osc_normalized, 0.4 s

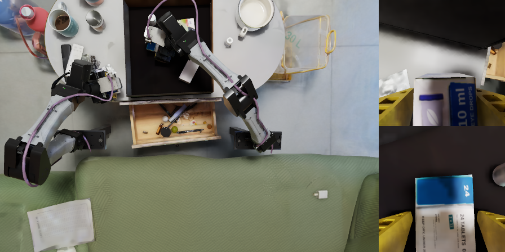R 392 44 34, 11 47 -88, 97 -25 -1, 81. L 221 242 35, 13 -47 -87, -95 -30 2, 61. Camera 151 2 1101, -8 -7 -99, 1 -100 7

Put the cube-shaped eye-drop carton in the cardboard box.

[-0.003, -0.002, -0.010, 0.000, 0.000, 0.000, -0.73, -0.004, 0.001, -0.005, 0.001, 0.003, 0.002, 0.03]
